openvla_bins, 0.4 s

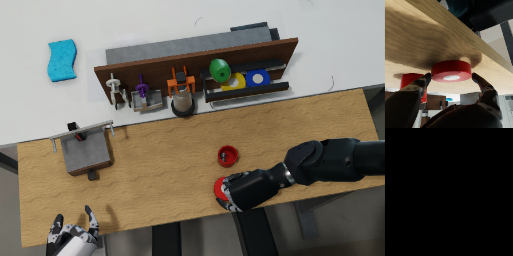R 85 143 1011, -57 -12 81, -57 77 -29, 56, tips 6 86 175, 8 159 188, -6 95 121, -25 98 124, -43 98 120. L -241 175 847, -32 -74 59, 94 -31 13, 45, tips 4 109 164, 5 176 168, 14 112 108, 34 115 106, 51 120 104. Camera 1021, 0 -31 -95

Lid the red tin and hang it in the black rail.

129 118 105 128 127 130 31 128 128 128 128 128 128 128 128 128 128 128 128 128 128 128 128 128 128 128 128 128 132 128 128 128 128 128 128 128 128 128 128 128 128 128 128 128
